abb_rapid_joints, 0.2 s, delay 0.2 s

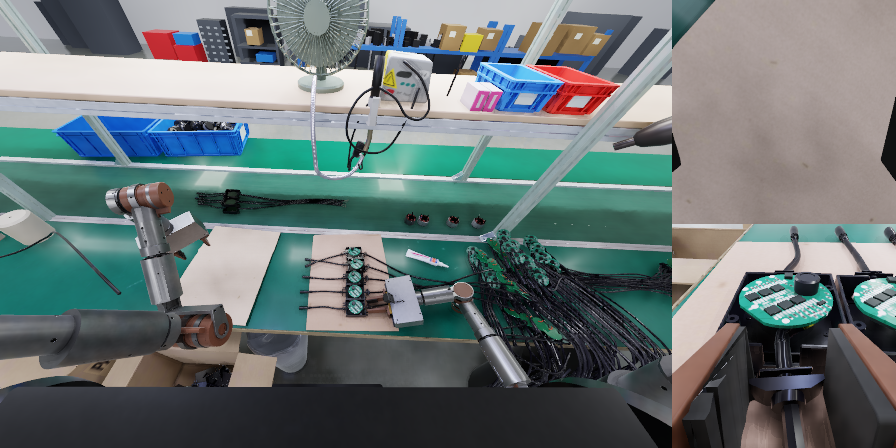R joints -100 79 96 -89 87 84 -99, 426 -140 26, -5 95 -31, 100 5 0, 24. L joints -113 -107 75 -120 23 121 -24, 571 447 125, 26 0 -97, 59 -79 16, 72. Torso joints 547. Base. Head 0 49. Camera 150 0 720, 67 -3 -74, 0 -100 4
T_ROB_R: MoveAbsJ [-100.1,79.2,95.8,-89.2,86.6,84.0,-98.9], vmax, fine, tool0;
T_ROB_R: g_MoveTo 24.2;
T_ROB_L: MoveAbsJ [-113.3,-106.5,75.2,-120.1,23.0,121.4,-24.2], vmax, fine, tool0;
T_ROB_L: g_MoveTo 72.0;
Set_torso [547.0];
Set_base [0.0,0.0,0.0];
Set_head [0.0,48.7];

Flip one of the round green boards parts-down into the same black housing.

T_ROB_R: MoveAbsJ [-100.1,79.2,95.8,-90.8,85.2,83.9,-95.6], vmax, fine, tool0;
T_ROB_R: g_MoveTo 17.9;
